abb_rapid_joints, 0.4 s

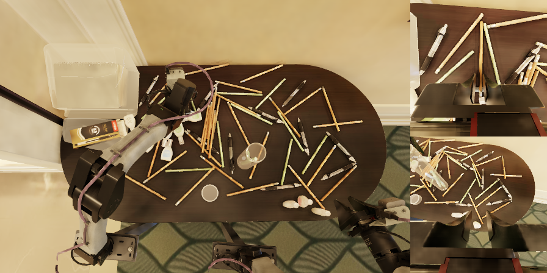R joints -76 95 74 -73 -64 -93, 202 -472 169, 87 24 -44, 27 -96 -1, 37. L joints -26 131 96 -17 -23 -27, 518 35 20, 69 10 -72, 15 -99 0, 18. Camera 195 -85 822, 24 2 -97, 8 -100 0
T_ROB_R: MoveAbsJ [-75.9,94.7,74.5,-73.1,-63.9,-93.1], vmax, fine, tool0;
T_ROB_R: g_MoveTo 36.8;
T_ROB_L: MoveAbsJ [-26.1,131.0,96.2,-16.6,-23.4,-26.6], vmax, fine, tool0;
T_ROB_L: g_MoveTo 18.0;

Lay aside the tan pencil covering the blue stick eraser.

T_ROB_R: g_MoveTo 37.2;
T_ROB_L: MoveAbsJ [-26.1,130.8,96.3,-16.2,-23.2,-26.1], vmax, fine, tool0;
T_ROB_L: g_MoveTo 17.8;
